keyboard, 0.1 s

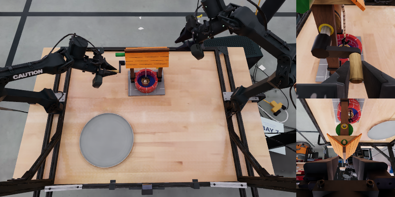R 134 619 475, -76 64 -4, 5 0 -100, 32. L -144 747 422, 86 50 3, 4 0 -100, 15. Camera 933, 2 93 36, 100 -2 0

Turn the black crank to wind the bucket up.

L> d1 r5 x15
